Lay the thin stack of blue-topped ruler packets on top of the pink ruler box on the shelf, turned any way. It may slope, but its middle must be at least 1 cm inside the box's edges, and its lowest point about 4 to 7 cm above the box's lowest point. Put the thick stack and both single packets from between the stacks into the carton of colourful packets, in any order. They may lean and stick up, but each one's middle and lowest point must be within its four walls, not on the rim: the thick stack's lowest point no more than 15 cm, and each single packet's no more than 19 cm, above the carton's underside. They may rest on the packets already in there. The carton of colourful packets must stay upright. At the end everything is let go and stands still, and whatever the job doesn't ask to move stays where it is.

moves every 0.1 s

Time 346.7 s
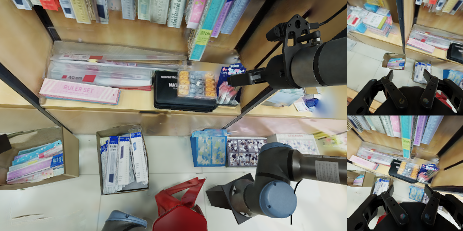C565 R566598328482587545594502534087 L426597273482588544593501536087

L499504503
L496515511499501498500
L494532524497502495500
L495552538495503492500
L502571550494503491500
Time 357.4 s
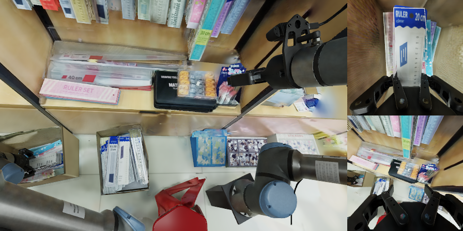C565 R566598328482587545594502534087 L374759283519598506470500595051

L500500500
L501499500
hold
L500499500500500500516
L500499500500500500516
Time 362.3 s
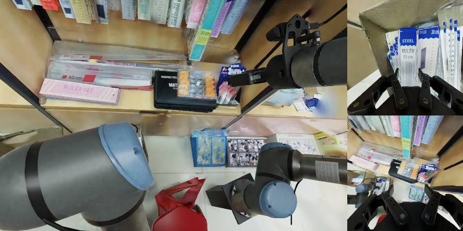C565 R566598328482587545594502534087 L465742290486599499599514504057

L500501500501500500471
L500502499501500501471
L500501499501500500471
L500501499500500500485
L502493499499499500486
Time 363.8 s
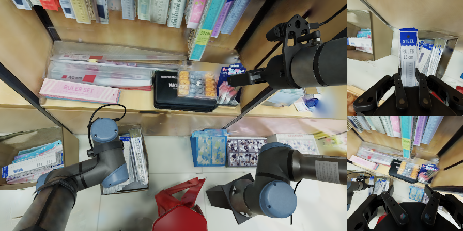C565 R566598328482587545594502534087 L462707292487599496590514541042

L486462506501478500490
L484462507501478500490
L484463508502478500490
L482463510502478500490
L482464510502478500490
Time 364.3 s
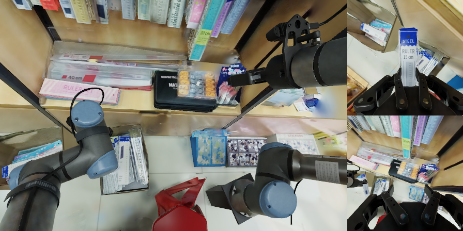C565 R566598328482587545594502534087 L455690295488599494571512570042

L482464511502478500490
L483465512502478500490
L483465514501478500490
L483465515501478501490
L484466516501478501490
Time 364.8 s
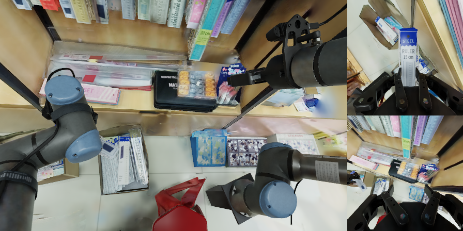C565 R566598328482587545594502534087 L447675301491599492543511590042

L484466517502479501490
L485466519502478500490
L486467520502478500490
L488468521501478500490
L489468521501479500490
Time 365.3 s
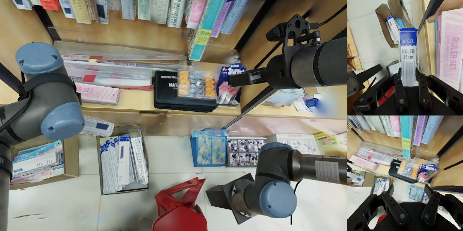C565 R566598328482587545594502534087 L441660309493599492511509599042

L493480514501486500490
L497492506501494500490
hold
hold
hold
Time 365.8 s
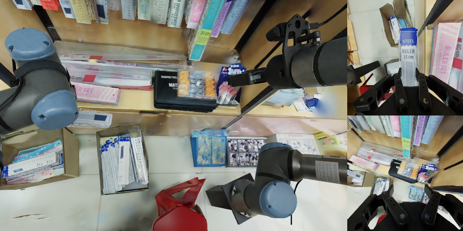C565 R566598328482587545594502534087 L440656312493599492502508600042

hold
L498500510
L493502535
L489508566
L488516584
L491521581
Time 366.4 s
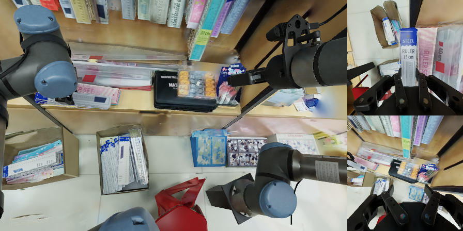C565 R566598328482587545594502534087 L436660334493599492502508600041

L495518558
L499511528
L501504508
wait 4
L501501500500500499490
L500502500
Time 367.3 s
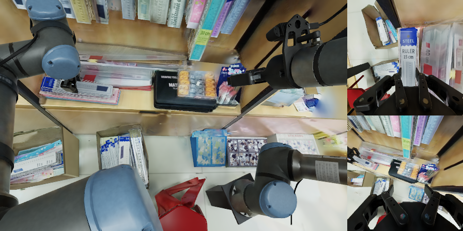C565 R566598328482587545594502534087 L435663345494599492502508600041

L500503500
L499503500499499499490
L500503499
L500503499
L499503499
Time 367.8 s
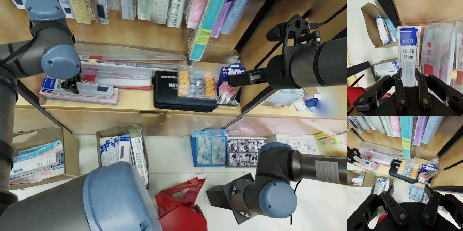C565 R566598328482587545594502534087 L436664345495599491501509600041

L499502500
L499503500
L500503500
L500504500
L500500500
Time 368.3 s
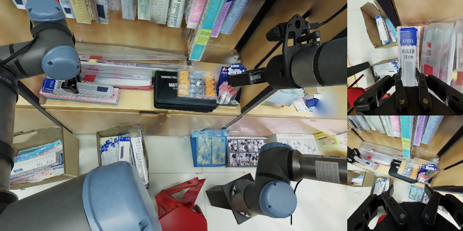C565 R566598328482587545594502534087 L435665346495600491501509600041

hold
hold
hold
L500500500500500500520
L500500500500500500520
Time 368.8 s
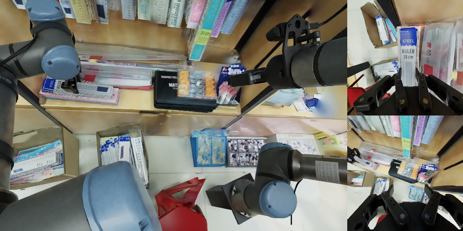C565 R566598328482587545594502534087 L435665346495599491501509600045

L500500500500500500520
L500499500500500500512
L500485501
L500471501
L502456489500504500500
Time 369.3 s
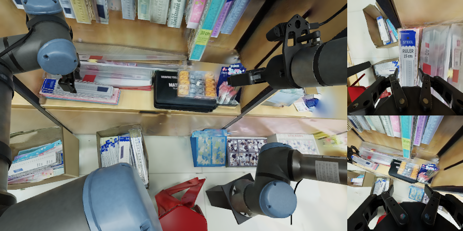C565 R566598328482587545594502534087 L435659346495599491502509600061

L505451475501508500500
L508453459501515500500
L508460451500519500500
L509464447500522500500
L509464447500522501500
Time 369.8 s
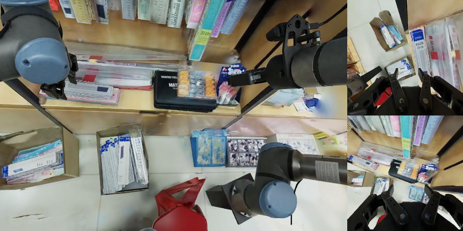C565 R566598328482587545594502534087 L439640327494600493527509596061

L509464447500522501500
L509465447500523501500
L505477466500515500500
L502490485500506500500
L500500499
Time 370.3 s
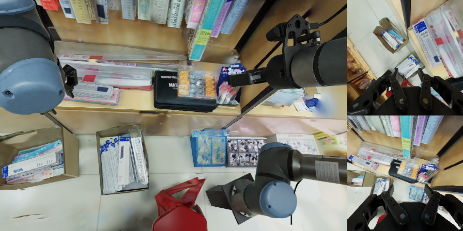C565 R566598328482587545594502534087 L442630311492599495548509587061

hold
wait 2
L501504500500501500500
L505517502500504499500
L511535503500508499500
L520554503500512498500
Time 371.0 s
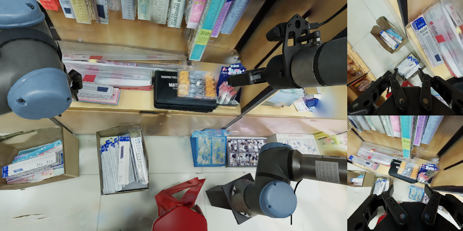C565 R566598328482587545594502534087 L444637312492600495553508584061

L526569500500516498500
L533579495500518498500
L538585487500520498500
L543586479500521498500
L544584471500522498500
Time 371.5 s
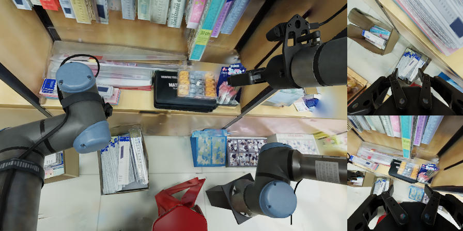C565 R566598328482587545594502534087 L460673307494600497576506565061

L545578464500521498500
L543569459500520498500
L539558458500518498500
L532546462500515498500
L524533469500511498500
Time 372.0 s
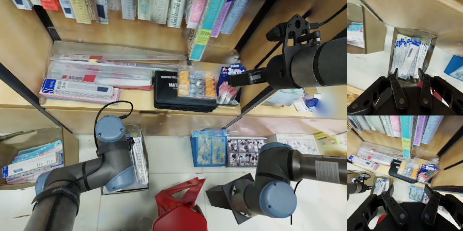C565 R566598328482587545594502534087 L477700290496600499591504542061

L515520480500507499500
L507508490500503500500
L503502497
hold
hold
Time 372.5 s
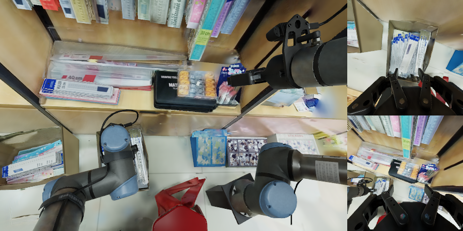C565 R566598328482587545594502534087 L480704286497600499593503538061

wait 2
L499505502500502500500
L498519507500505499500
L498539513500510499500
L498557515500513498500
L499568513500516498500
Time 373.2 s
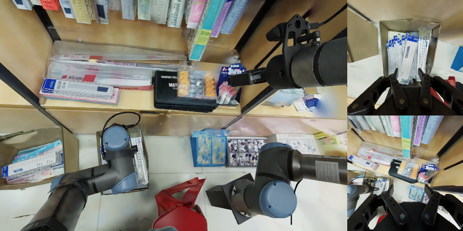C565 R566598328482587545594502534087 L479718290498600500597502526061

L500572507500516498500
L502568502500515498500
L503556498500512499500
L502537497500509499500
L501517498500504500500
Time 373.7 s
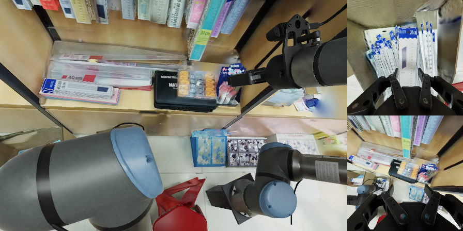C565 R566598328482587545594502534087 L480743290500600500600500507061

L500505500
hold
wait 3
L500501500
L500502500
L499503500
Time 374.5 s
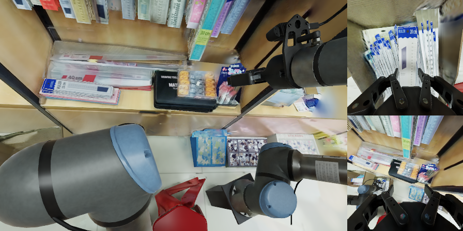C565 R566598328482587545594502534087 L480744290500600500600500506061

L499503500
L499503500
L500502500
L500503500
L500502500
